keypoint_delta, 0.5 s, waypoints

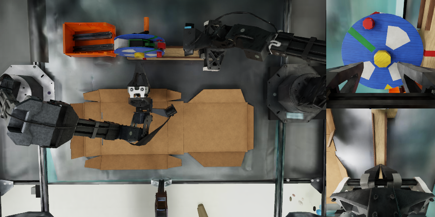R 142 824 167, -26 96 1, 1 0 100, 0. L -64 755 100, 1 0 100, 1 100 0, 52. Camera 864, 1 100 -3, 100 -1 0

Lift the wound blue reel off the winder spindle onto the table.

R502507500503500499502500499 L500503502499505501501496501
